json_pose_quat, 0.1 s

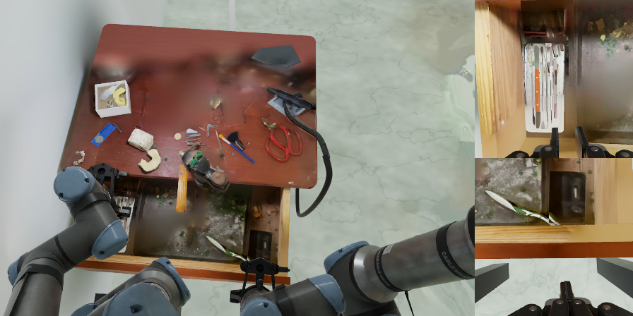R 95 -37 15, 18 0 -98, -5 -100 0, 0. L 284 367 11, -1 5 -100, -3 -100 -5, 20. Camera 74 8 1012, 37 1 -93, 3 -100 0
{"right": {"position": [0.095, -0.037, 0.015], "rotation": [0.000, 0.996, -0.024, 0.089], "gripper": 0.000}, "left": {"position": [0.284, 0.367, 0.011], "rotation": [0.027, -0.999, 0.017, 0.003], "gripper": 0.020}}

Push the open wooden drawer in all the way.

{"right": {"position": [0.095, -0.037, 0.016]}, "left": {"position": [0.278, 0.366, 0.041], "rotation": [0.001, -1.000, 0.017, 0.000], "gripper": 0.061}}
